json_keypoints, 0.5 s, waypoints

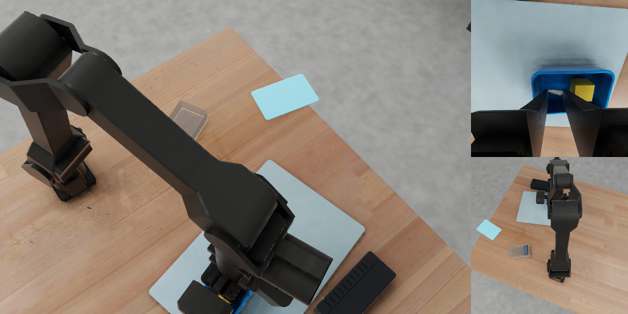R 302 119 40, 0 0 -100, 31 -95 0, 18. Camera 437 14 709, -38 29 -88, 61 80 0
{"arm": {"points": [302.4, 119.1, 159.9, 296.4, 136.6, 39.8, 308.0, 100.8, 39.9]}}

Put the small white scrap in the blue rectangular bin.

{"arm": {"points": [301.4, 119.6, 149.9, 296.7, 135.2, 29.8, 307.3, 102.2, 30.1]}}
